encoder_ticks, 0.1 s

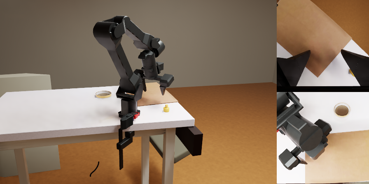R joints 3 57 28 -41 0 0, 200 9 47, 34 2 -94, 4 -100 0, 86. Camera -785 -574 447, 78 53 -33, 56 -83 0
2078,2698,2364,1583,2048,2053,86

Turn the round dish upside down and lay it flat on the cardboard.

2238,2666,2321,1670,2050,2057,86
